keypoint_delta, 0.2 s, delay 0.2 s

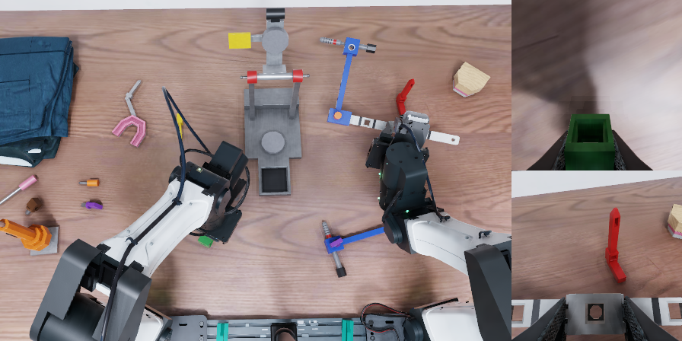R 280 785 366, 21 36 91, 97 0 -22, 34. L -87 854 184, -2 100 -2, 89 1 -46, 23. Camera 891, 0 94 33, 100 0 0

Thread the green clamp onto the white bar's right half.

R500500500533500492467500508 L498518496494500511513500504
